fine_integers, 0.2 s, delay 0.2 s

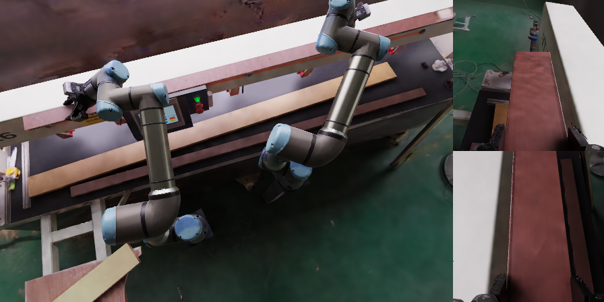R 356 -655 541, 1 -54 -84, -97 18 -13, 58. L 569 503 538, 22 82 -53, 97 -18 13, 58. Camera -119 172 1387, 29 -15 -94, -46 -89 0
35645,-65477,54123,16960,-21285,6364,5845,56948,50288,53784,-17667,-15796,-10967,5850

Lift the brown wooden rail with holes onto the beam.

48725,-68049,53858,16874,-21725,7176,1789,70710,47779,53393,-17570,-16269,-11644,1827
